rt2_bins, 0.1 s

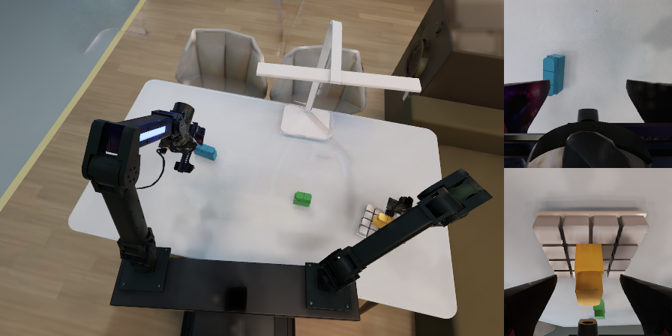R 243 -510 61, 19 49 -85, -93 37 1, 81. L 362 178 205, 21 -17 -96, -96 17 -24, 84. Camera -169 -37 1061, 50 2 -86, 9 -100 2

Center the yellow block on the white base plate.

0 127 124 142 128 128 128 0 128 128 128 128 128 128 0
